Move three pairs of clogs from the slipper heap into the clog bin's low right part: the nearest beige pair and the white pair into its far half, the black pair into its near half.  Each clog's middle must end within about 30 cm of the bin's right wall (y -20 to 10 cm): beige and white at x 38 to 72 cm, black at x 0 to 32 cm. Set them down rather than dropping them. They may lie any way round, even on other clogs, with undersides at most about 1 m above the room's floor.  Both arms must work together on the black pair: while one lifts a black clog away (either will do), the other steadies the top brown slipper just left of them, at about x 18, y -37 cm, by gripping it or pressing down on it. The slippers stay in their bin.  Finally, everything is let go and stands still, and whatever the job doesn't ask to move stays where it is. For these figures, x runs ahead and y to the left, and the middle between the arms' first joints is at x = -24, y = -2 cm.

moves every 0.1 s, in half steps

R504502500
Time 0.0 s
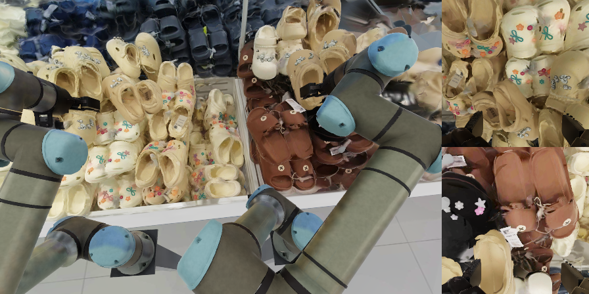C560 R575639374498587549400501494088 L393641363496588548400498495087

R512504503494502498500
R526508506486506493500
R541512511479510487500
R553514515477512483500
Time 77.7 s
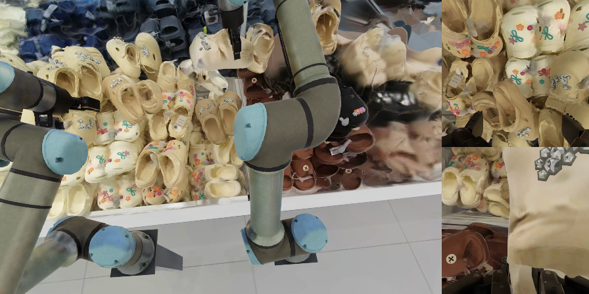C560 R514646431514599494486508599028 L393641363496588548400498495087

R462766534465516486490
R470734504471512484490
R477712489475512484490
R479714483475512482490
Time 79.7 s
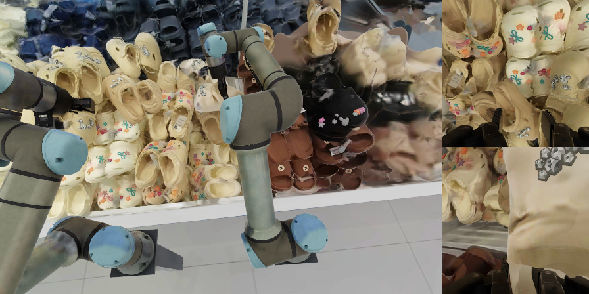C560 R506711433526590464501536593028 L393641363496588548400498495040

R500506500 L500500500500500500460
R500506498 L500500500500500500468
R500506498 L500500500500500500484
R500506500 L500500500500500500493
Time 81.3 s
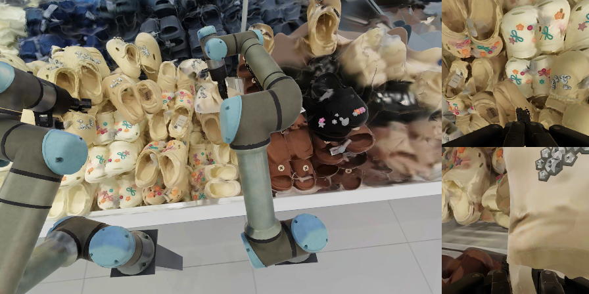C560 R506714433526590464501537593028 L393641363496588548400498495000

R500506500
R500506500
R500500500
R500500500
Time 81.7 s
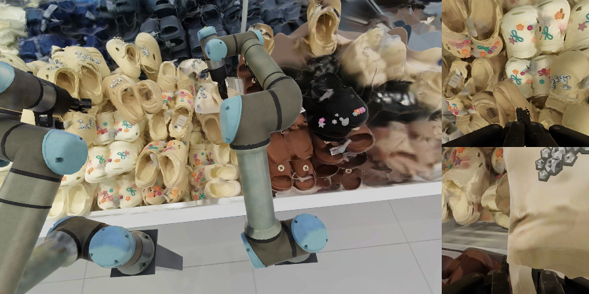C560 R506715433526590464501536593028 L393641363496588548400498495000

hold
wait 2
R500500500500500500524
R500500500500500500524
R500500500500500500524
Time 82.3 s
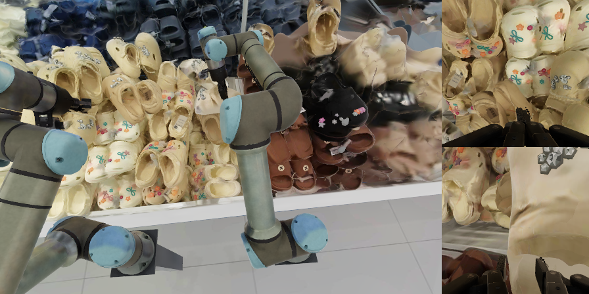C560 R506714433526590464501537593043 L393641363496588548400498495000

R500500500500500500515
hold
hold
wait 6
R493474510
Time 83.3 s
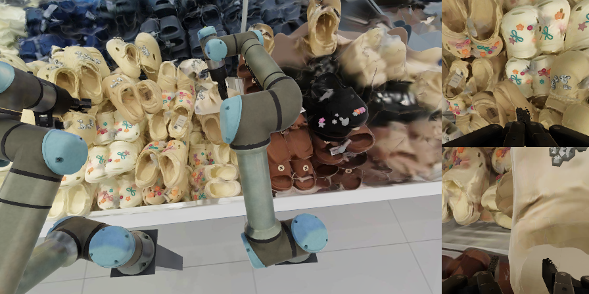C560 R506714433526590464501537593051 L393641363496588548400498495000

R487448519
R491422515500494506505
R500414504501488512505
R519398487501480522500
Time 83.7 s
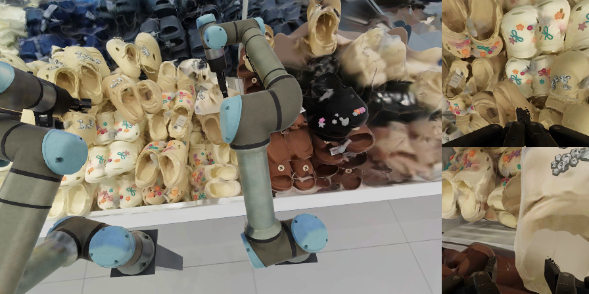C560 R505701435523591465495537593056 L393641363496588548400498495000

R531386482502476526500
R550392475502472530500
R560402476502472530500
R580414477502474530500
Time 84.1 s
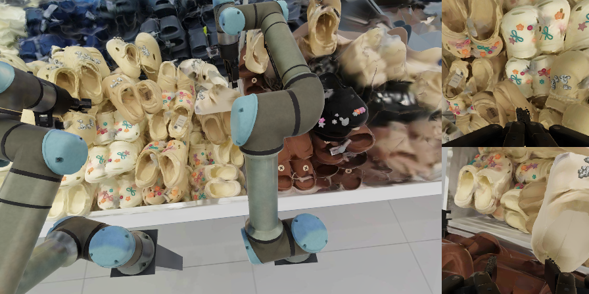C560 R514682431511595469472533590056 L393641363496588548400498495000

R590422475502474530500
R598428476502474528500
R598428476502472530500
R600430476502472528500
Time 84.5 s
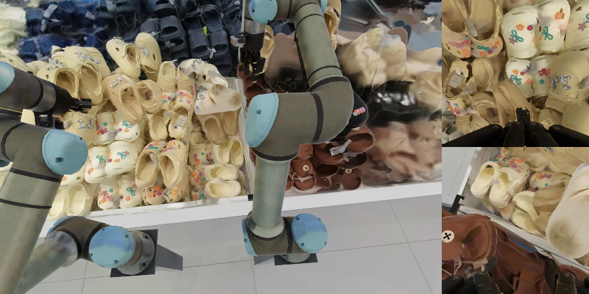C560 R532669427498596471452524584056 L393641363496588548400498495000

R600432476502472530500
R600432476502474528500
R600430476502474530500
R600428476502474530500
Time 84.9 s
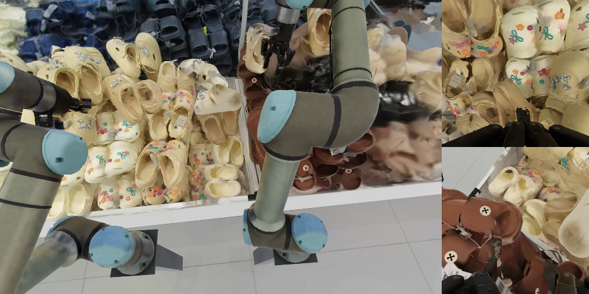C560 R548659423487595471436514576056 L393641363496588548400498495000

R600428476502472530500
R600430476502472528500
R600434478502472528500
R563460486501484518500
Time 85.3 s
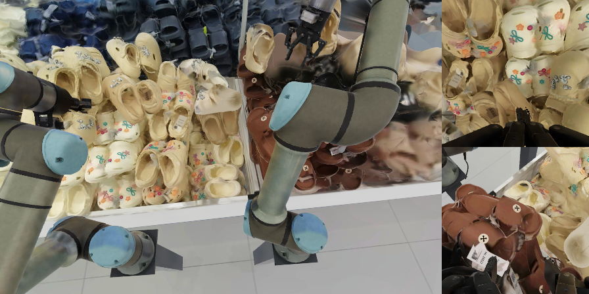C560 R568644418473591468421498562056 L393641363496588548400498495000

R526484496502494508500
hold
hold
R500496498
